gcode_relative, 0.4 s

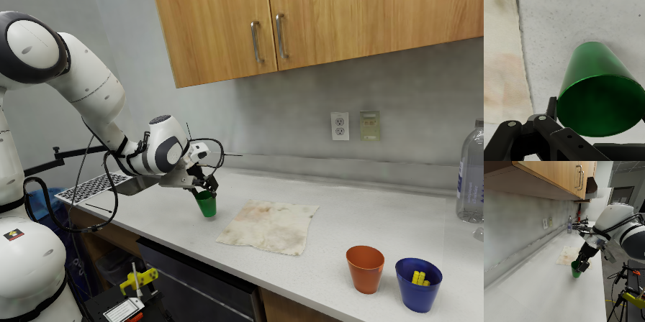R 493 278 106, 31 18 -93, -49 87 0, 78. Camera 141 -564 514, 51 80 -32, 80 -58 -17

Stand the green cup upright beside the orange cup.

G91 G1 X0.0 Y-0.1 Z-0.7 A0.0 B0.0 C0.0 S38.2
